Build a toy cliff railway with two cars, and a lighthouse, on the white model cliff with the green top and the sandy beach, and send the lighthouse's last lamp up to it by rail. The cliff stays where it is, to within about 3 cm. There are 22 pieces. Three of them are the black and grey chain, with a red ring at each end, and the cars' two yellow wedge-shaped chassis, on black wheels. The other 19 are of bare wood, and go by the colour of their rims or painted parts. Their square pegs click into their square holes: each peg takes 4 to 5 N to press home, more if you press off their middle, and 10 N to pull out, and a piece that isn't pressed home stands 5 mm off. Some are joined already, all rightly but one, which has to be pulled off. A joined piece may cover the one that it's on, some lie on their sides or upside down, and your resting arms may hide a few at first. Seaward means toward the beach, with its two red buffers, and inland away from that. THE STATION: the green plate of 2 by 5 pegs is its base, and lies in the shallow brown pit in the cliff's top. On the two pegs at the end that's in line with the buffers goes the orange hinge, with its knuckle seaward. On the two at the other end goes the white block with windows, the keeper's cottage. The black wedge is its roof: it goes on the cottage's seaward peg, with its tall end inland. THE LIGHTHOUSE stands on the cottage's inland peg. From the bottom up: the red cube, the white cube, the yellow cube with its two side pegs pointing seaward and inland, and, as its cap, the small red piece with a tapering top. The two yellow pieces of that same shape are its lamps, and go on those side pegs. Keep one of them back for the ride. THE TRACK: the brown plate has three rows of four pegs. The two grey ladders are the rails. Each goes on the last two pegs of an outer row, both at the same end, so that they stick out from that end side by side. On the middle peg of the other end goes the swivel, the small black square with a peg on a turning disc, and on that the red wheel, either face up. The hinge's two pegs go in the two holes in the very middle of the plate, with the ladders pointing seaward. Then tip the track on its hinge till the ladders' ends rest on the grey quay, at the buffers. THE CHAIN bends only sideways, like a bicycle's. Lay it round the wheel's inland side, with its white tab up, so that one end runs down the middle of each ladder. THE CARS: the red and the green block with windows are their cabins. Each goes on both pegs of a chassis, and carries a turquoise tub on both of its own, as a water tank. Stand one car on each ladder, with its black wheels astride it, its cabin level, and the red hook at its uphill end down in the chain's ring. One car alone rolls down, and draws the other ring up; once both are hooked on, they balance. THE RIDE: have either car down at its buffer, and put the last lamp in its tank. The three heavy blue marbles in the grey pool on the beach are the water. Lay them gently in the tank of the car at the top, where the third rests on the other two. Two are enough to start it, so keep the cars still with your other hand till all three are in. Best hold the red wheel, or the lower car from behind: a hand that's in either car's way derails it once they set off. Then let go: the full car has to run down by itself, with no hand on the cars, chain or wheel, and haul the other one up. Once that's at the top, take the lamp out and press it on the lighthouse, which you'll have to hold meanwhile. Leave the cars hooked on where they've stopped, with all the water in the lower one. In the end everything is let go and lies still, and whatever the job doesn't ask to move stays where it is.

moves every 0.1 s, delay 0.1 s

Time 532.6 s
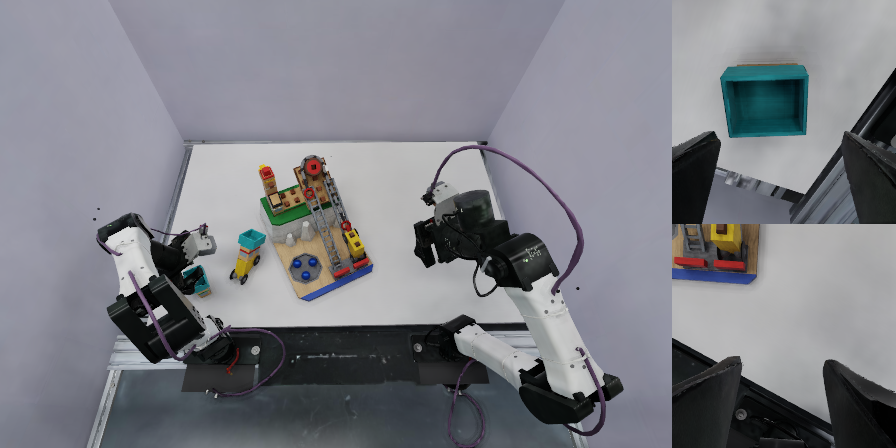C559 R554665341466572561587500549055 L405708337537592514547495412088

L495518509503499504500
L494511510503499504500
L495510510503499504500
L496510509502499503500
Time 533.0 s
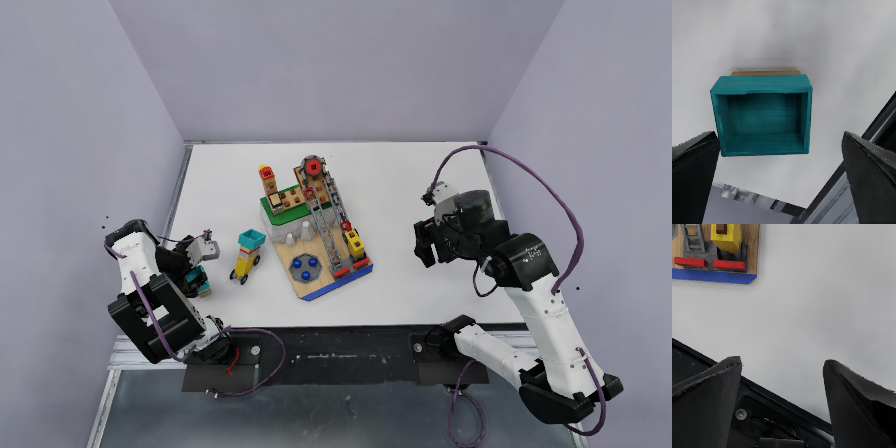C559 R554665341466572561587500549055 L405714337536592515547496412088

L497511507502499503500
L497508507501499503500
L496507507501500503500
L497508507
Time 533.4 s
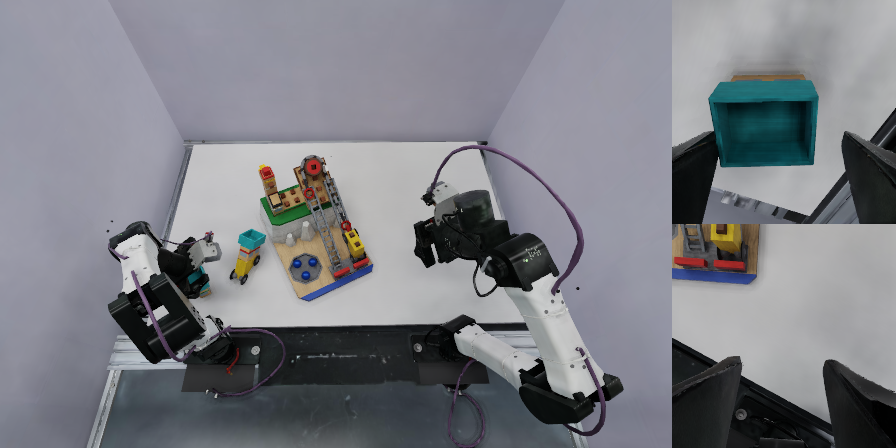C559 R554665341466572561587500549055 L405716337535592516547497412088

L497508506
L497508505
L497506506
L496505506
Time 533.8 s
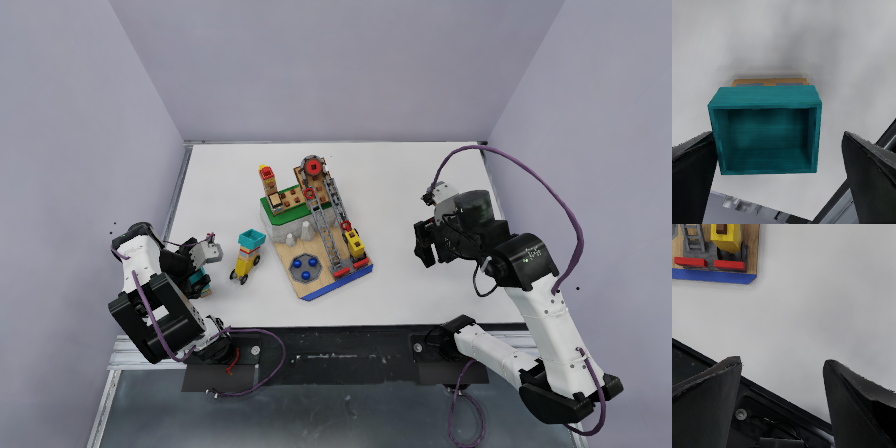C559 R554665341466572561587500549055 L405718338535592516547498412088

L497504505
L497504504
L497504504
L497504504
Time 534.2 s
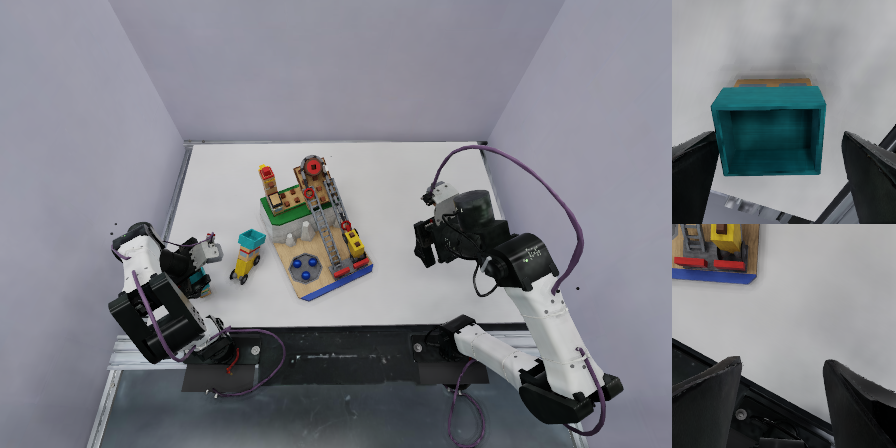C559 R554665341466572561587500549055 L405718338534592517547499412088

L497503504
L497503504
L498503504
L498503504
L497503504
L497503504
L497503504
L497503504
L497503504
L497503503
L497502502
L497501501
L498500500
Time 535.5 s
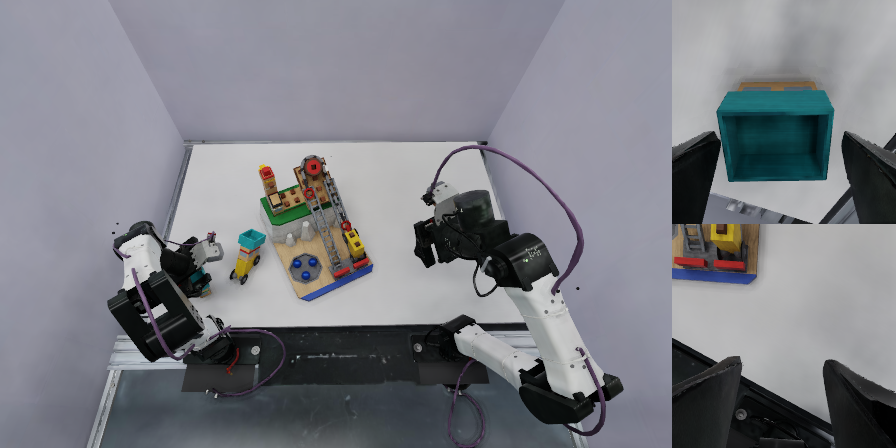C559 R554665341466572561587500549055 L405719339534592517547499412088

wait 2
L498500499
L498500499
L498500499
L498500499
L498500499
L498500499500500501463
L498500499500500501463
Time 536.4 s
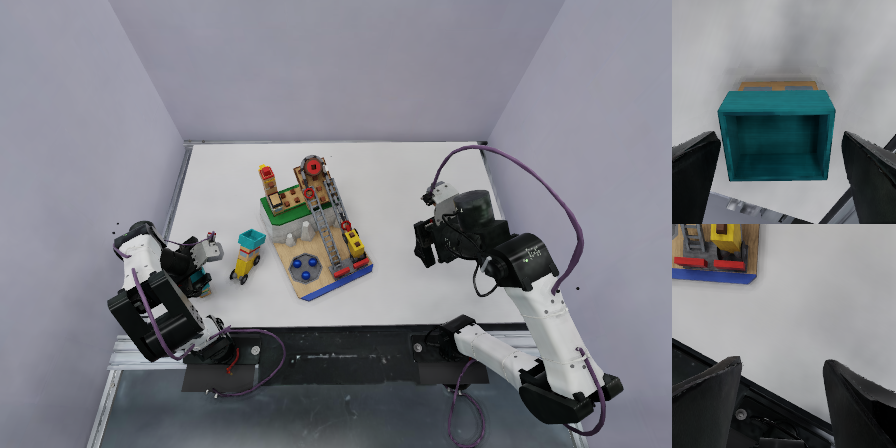C559 R554665341466572561587500549055 L405719339534593517547499412083

L499500500500500500472
L499500500500500500488
L499500500500500500488
L499500500500500500488
L499497500
L499494500
L499485500
L499476500
